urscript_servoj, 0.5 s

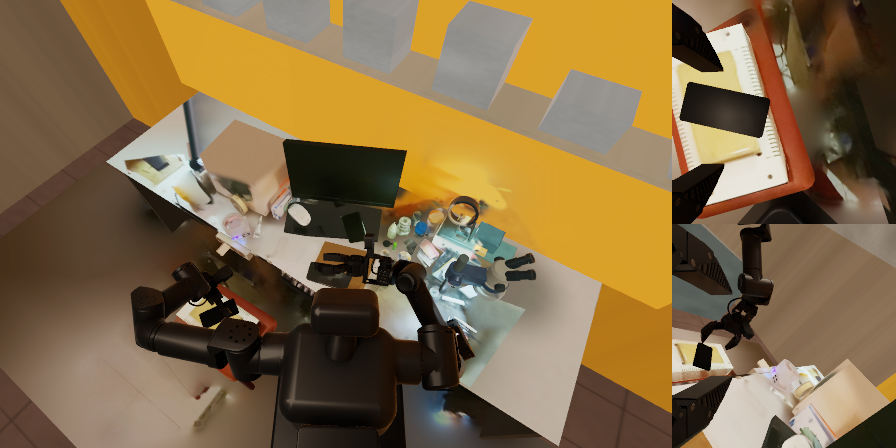R joints -11 -23 19 -118 -72 54 15, 384 101 182, 17 97 -16, 69 -23 -69, 100. L joints -71 82 -109 -92 42 38 -29, 305 517 -114, 1 0 -100, -72 -70 -1, 108. Camera -182 -6 1334, 53 3 -85, 4 -100 -1
servoj([-0.1918, -0.4033, 0.3378, -2.0528, -1.2569, 0.9460, 0.2547]) # right
rq_move(19) # right
servoj([-1.2393, 1.4277, -1.9052, -1.6018, 0.7389, 0.6700, -0.5123]) # left
rq_move(0) # left

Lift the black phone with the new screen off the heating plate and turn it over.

servoj([-0.1974, -0.3666, 0.3965, -1.9793, -1.1899, 0.8649, 0.3941]) # right
servoj([-1.1873, 1.3946, -1.9593, -1.4280, 0.5941, 0.4244, -0.6045]) # left
